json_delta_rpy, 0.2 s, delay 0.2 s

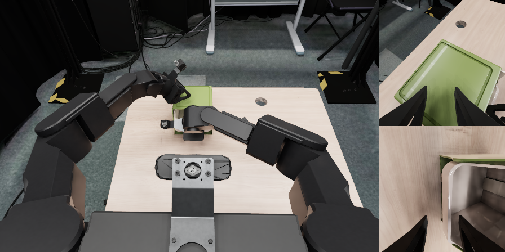R 532 15 73, 48 1 -88, 88 -1 48, 42. L 641 49 150, 42 -64 -64, -84 -54 -1, 37. Camera -94 -10 846, 64 4 -77, 3 -100 -3

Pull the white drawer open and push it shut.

{"right": {"position": {"x": 2.5, "y": -0.3, "z": -4.1}}, "left": {"position": {"x": -0.1, "y": -0.3, "z": -1.6}, "grip": 0.38}}
